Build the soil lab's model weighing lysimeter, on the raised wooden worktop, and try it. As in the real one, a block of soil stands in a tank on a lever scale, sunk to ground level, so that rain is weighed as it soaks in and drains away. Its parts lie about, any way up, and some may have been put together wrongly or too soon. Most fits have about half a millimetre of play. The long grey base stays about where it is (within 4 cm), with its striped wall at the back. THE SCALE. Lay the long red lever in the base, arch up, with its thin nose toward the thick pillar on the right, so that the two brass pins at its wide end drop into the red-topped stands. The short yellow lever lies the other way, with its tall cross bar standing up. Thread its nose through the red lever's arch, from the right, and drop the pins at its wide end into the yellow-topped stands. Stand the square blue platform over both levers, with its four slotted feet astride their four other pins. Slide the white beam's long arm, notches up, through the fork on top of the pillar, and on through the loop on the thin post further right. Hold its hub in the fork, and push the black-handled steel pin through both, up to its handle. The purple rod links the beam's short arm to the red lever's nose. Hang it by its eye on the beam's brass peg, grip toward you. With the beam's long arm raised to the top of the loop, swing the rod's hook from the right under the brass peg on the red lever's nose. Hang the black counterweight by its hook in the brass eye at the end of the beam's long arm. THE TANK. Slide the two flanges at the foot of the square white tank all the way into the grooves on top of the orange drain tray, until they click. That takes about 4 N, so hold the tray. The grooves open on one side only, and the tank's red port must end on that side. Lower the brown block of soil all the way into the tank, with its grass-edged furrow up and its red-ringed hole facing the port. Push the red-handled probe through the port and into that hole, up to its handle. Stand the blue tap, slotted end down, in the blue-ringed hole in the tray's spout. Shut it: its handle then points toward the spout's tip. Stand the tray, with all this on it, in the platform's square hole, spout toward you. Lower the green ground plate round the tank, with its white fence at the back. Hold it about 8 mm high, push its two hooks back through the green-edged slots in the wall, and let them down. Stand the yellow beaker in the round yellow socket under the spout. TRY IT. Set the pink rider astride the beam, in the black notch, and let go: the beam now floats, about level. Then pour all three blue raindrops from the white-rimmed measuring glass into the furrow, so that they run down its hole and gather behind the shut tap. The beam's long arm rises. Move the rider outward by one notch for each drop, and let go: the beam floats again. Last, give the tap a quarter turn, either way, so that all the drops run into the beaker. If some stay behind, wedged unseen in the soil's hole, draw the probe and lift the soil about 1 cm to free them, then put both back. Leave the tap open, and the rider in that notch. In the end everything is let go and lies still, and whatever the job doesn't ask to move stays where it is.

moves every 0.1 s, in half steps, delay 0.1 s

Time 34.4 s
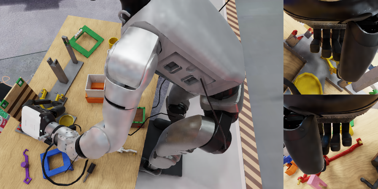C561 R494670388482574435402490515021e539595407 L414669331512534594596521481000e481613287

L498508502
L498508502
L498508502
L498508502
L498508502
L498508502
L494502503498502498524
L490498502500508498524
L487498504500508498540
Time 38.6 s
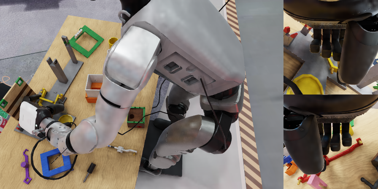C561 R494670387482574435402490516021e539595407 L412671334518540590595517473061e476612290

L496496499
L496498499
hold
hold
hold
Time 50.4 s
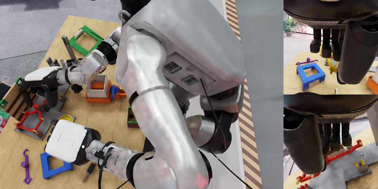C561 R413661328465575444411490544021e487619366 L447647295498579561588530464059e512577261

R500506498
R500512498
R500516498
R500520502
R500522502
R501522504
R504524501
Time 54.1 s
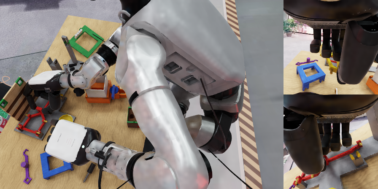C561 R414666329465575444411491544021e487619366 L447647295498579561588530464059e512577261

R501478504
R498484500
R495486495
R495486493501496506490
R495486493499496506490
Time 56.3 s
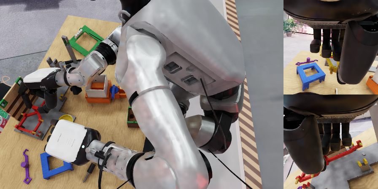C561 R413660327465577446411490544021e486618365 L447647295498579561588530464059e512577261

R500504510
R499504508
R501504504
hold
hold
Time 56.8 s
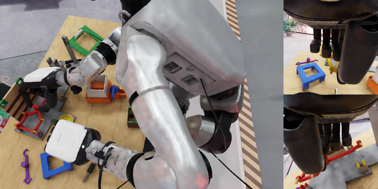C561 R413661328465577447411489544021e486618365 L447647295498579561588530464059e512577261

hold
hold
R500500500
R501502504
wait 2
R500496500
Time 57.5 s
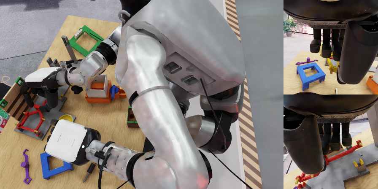C561 R414661329465578448411490544021e486618366 L447647295498579561588530464059e512577261

R498496500
hold
hold
hold
R500506498
R500510498
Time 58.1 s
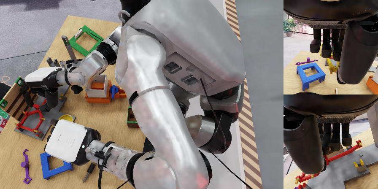C561 R413661329465577447411489544021e486619366 L447647295498579561588530464059e512577261

R500514500
R500516500
R502520500
R502520500
R502520500
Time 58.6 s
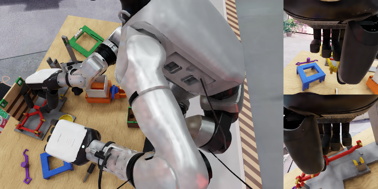C561 R413664329464577448411488543021e486619365 L447647295498579561588530464059e512577261

R504522497
R504520497
R504516499
R504510499
R504508497
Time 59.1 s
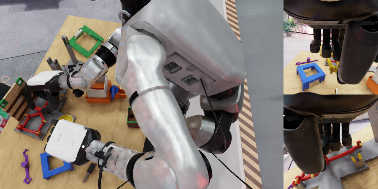C561 R413666329464577448411488543021e487618365 L447647295498579561588530464059e512577261

R504506497
R504506497
R504506497
R504504497
R504504497
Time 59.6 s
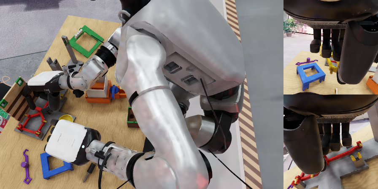C561 R413666329464577448411488544021e487618364 L447647295498579561588530464059e512577261

R504502497
hold
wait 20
R498490500
R500478502
R500470502
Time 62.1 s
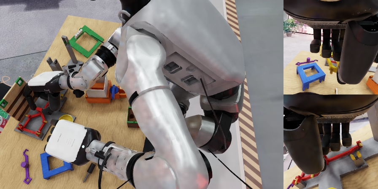C561 R414666328465577447411490544021e487618365 L447647295498579561588530464059e512577261

R499464504
R496476503
R496486503
R496492501
R496494501
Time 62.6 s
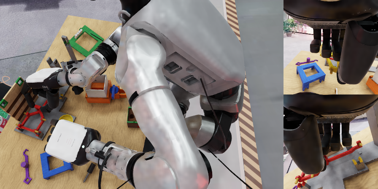C561 R414662329465577447411490544021e487619366 L447647295498579561588530464059e512577261

R494494501
R494494501
R496494501
R496496501
R496496503
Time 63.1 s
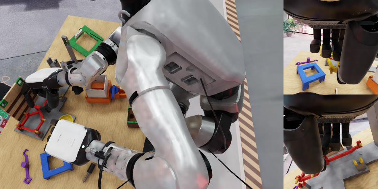C561 R414662328465577447411490544021e486619365 L447647295498579561588530464059e512577261

R496496503
R496498503
R496498503
R498498502
hold
hold
R498496502
R498494502502502500490
R500494500
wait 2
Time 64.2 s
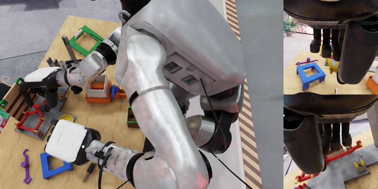C561 R414661329465578448411489545021e486618365 L447647295498579561588530464059e512577261

hold
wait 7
R500498498
hold
hold
hold
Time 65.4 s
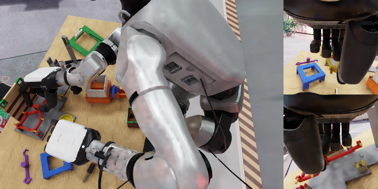C561 R413660328465578448411489545021e486618365 L447647295498579561588530464059e512577261

hold
R500508500
R500514500
R500518500
R502520500
R504522501
R504524501
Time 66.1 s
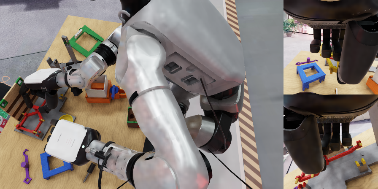C561 R413662328464578448411488544021e486618364 L447647295498579561588530464059e512577261

R504526501
R506528501
R507528503
R507522503
R507518503
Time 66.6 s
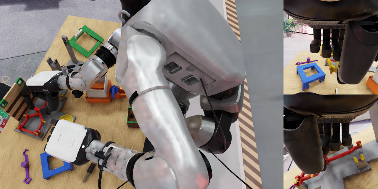C561 R413665328463577448411487543021e486618364 L447647295498579561588530464059e512577261

R507514503
R509514505
R509514505
R507514503
R507512503
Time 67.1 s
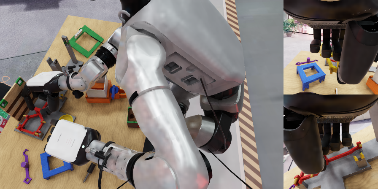C561 R413666328464577448411488544021e486618363 L447647295498579561588530464059e512577261

R505508503
R500500500500500500490
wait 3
R500500502
R503500504
R503502506
R503502506
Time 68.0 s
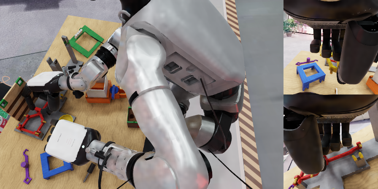C561 R413666329463577448411488544021e487618363 L447647295498579561588530464059e512577261

R502504500502500500490
R502508498
R502508498507502495490
R502504498509502492490
R502504500507502493490
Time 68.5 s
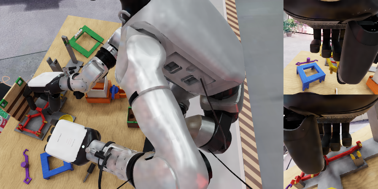C561 R414667328464579451411488545021e486618363 L447647295498579561588530464059e512577261

hold
hold
hold
hold
R500500500502500500537
R500500500502500500537
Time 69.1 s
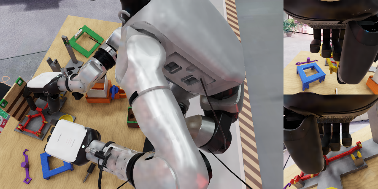C561 R414667328465581452412489545023e486617362 L447647295498579561588530464059e512577261

R503482506500500500524
R503456506499500504507
R510430512501488508505
R515418516504474510505
R519414519506462511500
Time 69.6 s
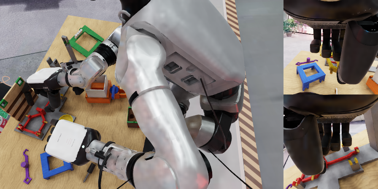C561 R415660333468582453410488541044e485618369 L447647295498579561588530464059e512577261

R524418508506456511500
R516424512506460511500 L482504523509500494490
R512430508504464512500 L463508547516500489490
R508434513504468512500 L455512560522498484490
R503434520504470512500 L459516559521498480490
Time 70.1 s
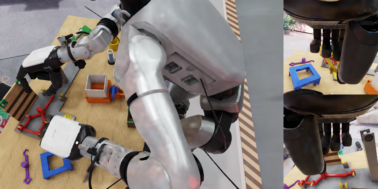C561 R419648338478584451402481512044e481613389 L442648302501574567589530465059e509582261

R500430522504470512500 L459518559521500480490
R496428525502472512500 L461520559523500482490
R493422532504472512500 L461520559523500482490
R486414541504474513500 L461520561523500482490
R482406548507476517500 L460518563523502482490
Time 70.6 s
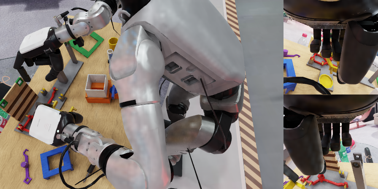C561 R420637347486587453403478489044e482603404 L431652316508560579592526470059e500594265

R482408548505482517500 L459520559522502484490
R479410554505486519500 L457520558522502484490
R475412559505490519500 L455518558520502485490
R475426543503494518500 L468512540514502489490
R476434551505504517500 L469506534512502490490
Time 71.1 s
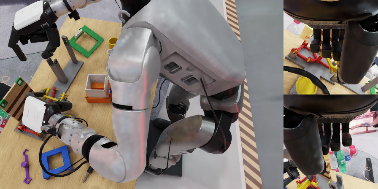C561 R418626358486590458407474476044e487591415 L422657329515547587594520474059e490605273

R481438566507510517500 L462500537515502491490
R480436586511516520500 L449496547517502491490
R483444558505510517500 L465496532513500494490
R491458554505512517500 L479502518507500495490
R499470567507518519500 L486502512
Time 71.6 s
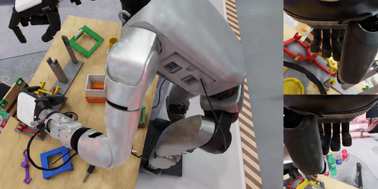C561 R419622372479592467406471480044e494583419 L416661335518539591596515475059e484609279

R506476584511526520500 L483502517506502501490
R497466555505518519500 L486496514507502503490
R502478546505516517500 L489492510
R509494551507516517500 L491486508
R521510565511518514500 L489484510
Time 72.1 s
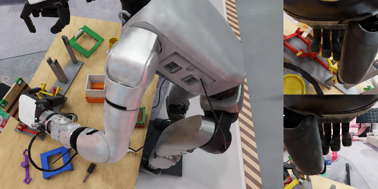C561 R425625384470592476406467491045e501577420 L415663336518537591596514476059e482610281

R510500547508512513500 L489482510
R509506541506510511500 L489482510
R513518542508508511500 L491486508
R525534555510510509500 L495488505
R513518542508506509500 L497492505
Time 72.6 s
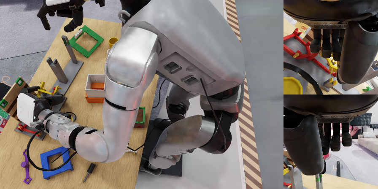C561 R431632392468593482406466495045e503573421 L414662337518536591595516475059e482610282

R511520543510504509500
R514528546510502509500
R518540550511500506500
R511524539510498509500
R505518532509496507500
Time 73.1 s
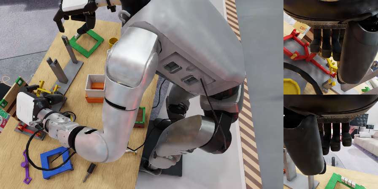C561 R438642399467593486406466496045e504574421 L414661338518536591595516475059e482610282

R503516530509496507500
R503518530509496505500
R501514528507496505500
R498508525507498505500
R496504523507498505500
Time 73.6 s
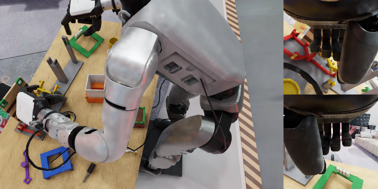C561 R441648403468594487406467493045e504576421 L414661337518536591595516475059e482610282

R495502521507498505500
R495502521507498505500
R497502521505498505500
R495500521505498505500
R495496519505498505500
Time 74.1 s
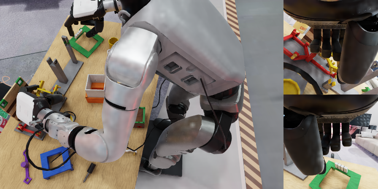C561 R442651404468594488406467491045e504578421 L414661337518536591595516475059e482610282

R492492515505500505500
R490490514505500505500
R490490514505500505500
R490488514505500505500
R490488514505500505500
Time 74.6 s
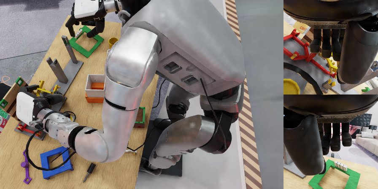C561 R442651405468594488406467491045e504578421 L414661338518536591595516475059e482610282

R489490510503500506500
R491490508
R495494505
hold
hold
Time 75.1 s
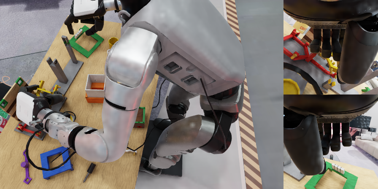C561 R441650406466593489407465490045e505578421 L414661338518536592595516475060e482610282

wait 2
L500506498498500500490
L500512498496500501490
L500512498
L501518496494500501490
L501520496494502503490
L503518495494502503490
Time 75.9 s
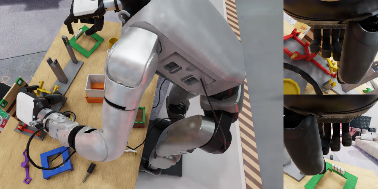C561 R441650406466593489407465490045e505578421 L413663338517537591596516476060e481610282

L503518495494502503490
L504518497492502503490
L504518497494502501490
L506512497
L504508497
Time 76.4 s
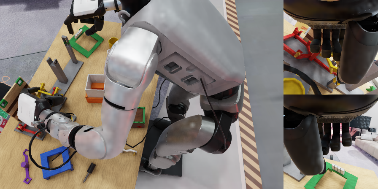C561 R441650406466593489407465490045e505578421 L413665337517539590595517475060e481611283

L504506499
L506506499
L504506499
L504504499
L504502497
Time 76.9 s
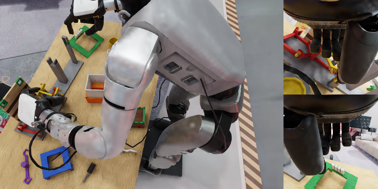C561 R441650406466593489407465490045e505578421 L413665337517540590595517474060e481611284

L502502498
hold
hold
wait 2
L499502494
L499504492498500500490
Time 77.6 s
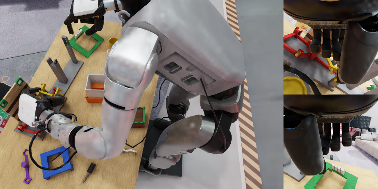C561 R441650406466593489407465490045e505578421 L414665337518540590595517474060e481611283

L498504490
L498504488496500501490
L496504488494500503490
L496504490492500503490
L496506490490500504490
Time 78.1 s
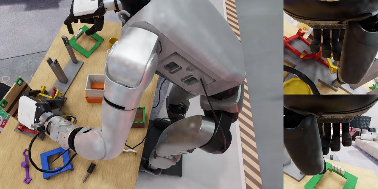C561 R441650406466593489407465490045e505578421 L413666334517544588595517473060e481610283

L496508490487500504490
L497504494490500504490
hold
hold
hold
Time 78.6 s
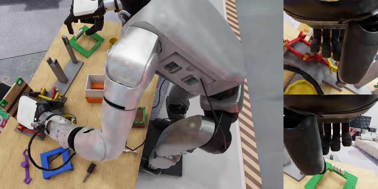C561 R441650406466593489407465490045e505578421 L413667334517548586594518472060e481610282

hold
hold
hold
L498504502490498504490
L496508503479498506490
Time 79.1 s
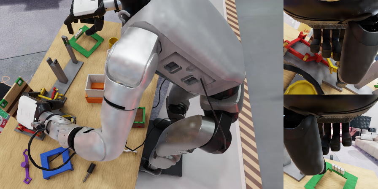C561 R441650406466593489407465490045e505578421 L413667333516549585594518472060e481610282

L498510502471498509490
L498512502469500509490
L500510500479500508490
L500506500490500504490
hold
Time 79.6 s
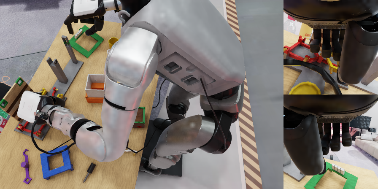C561 R441650406466593489407465490045e505578421 L413668333513563576594518469060e482610282

hold
hold
L498500502498500500514
L500500500498500500514
L499486496498500500511
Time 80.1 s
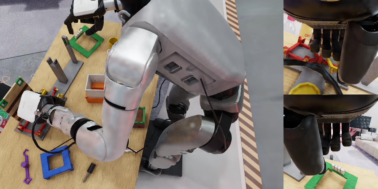C561 R441650406466593489407465490045e505578421 L413668333513564576594518469060e482610281

L501470492
L509454468502494498500
L518446448504486497500
L525456433505480495500
L529472430507476495500
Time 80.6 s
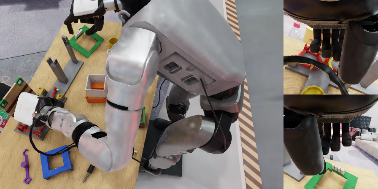C561 R441650406466593489407465490045e505578421 L416660325509564576595517474061e487606275

L528480435508476497500
L521478434508474501496
L519478430506474501500
L521482432506476499500
L521486432506476501494
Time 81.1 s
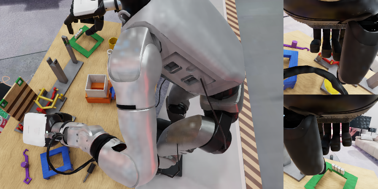C561 R441650406466593489407465490045e505578421 L426660309498562578599512493061e499601268

L523490431506476501494
L523492431506476501500
L525496431506476499496
L525500431506476499500
L525506431506476499500
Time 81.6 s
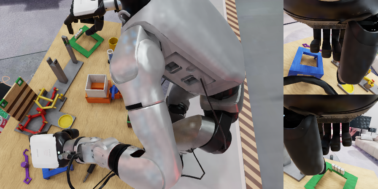C561 R441650406466593489407465490046e505578421 L433660294485560579599511511052e509596266

L518506448504482497500
L517506457504486497500
L517510459502486498500
L519510458502486498500
L518512461501488496500
